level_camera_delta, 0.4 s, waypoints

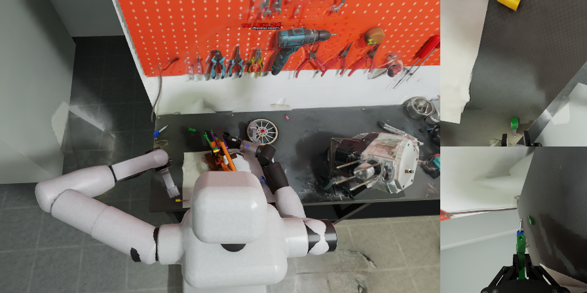R -15 1085 635, -87 19 45, 9 97 -24, 9. L -257 1099 510, -18 90 40, -90 1 -43, 26. Camera 1152, 1 88 47, 100 -1 0

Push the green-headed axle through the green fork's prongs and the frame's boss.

R500500500500500500491 L491536518500500500501
